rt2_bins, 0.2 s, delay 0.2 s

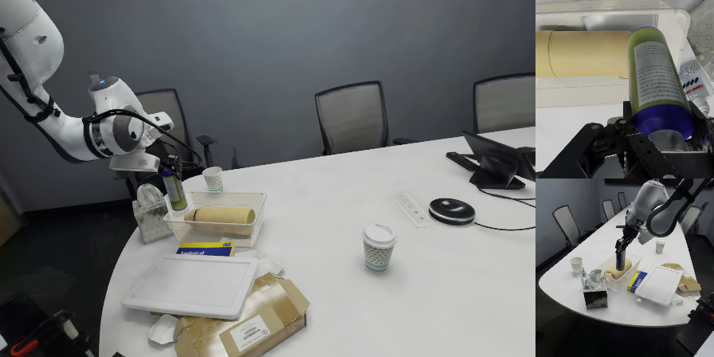R 633 204 269, 39 14 -91, -29 96 2, 50. Camera 130 -528 648, 72 52 -46, 53 -84 -11

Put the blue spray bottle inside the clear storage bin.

0 128 132 121 128 128 128 223
